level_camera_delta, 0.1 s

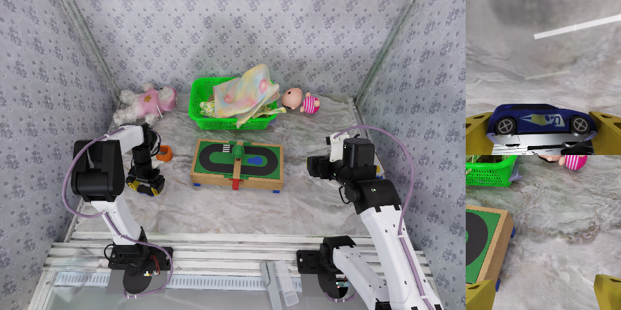R 275 644 417, -6 64 77, 100 -1 9, 70. L -322 829 403, -9 92 -38, 97 -1 -25, 67. Camera 869, -1 83 56, 100 1 0

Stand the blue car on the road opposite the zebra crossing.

L509480499511502470459
